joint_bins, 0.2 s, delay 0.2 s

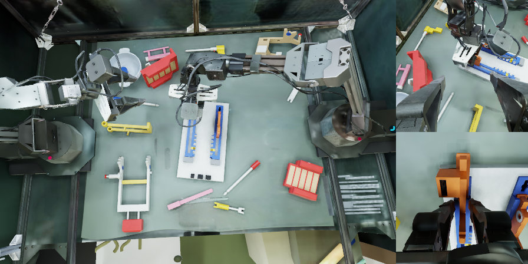R joints -18 36 -17 17 72 -103, 95 26 41, -28 5 -96, -16 -99 -1, 18. L joints 10 -43 50 20 28 -25, 87 170 241, 28 -78 -56, -93 -35 2, 63. Camera -204 20 861, 26 -1 -97, -6 -100 -1

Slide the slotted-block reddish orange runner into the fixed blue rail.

128 127 127 128 130 128 76 128 128 128 128 128 128 255
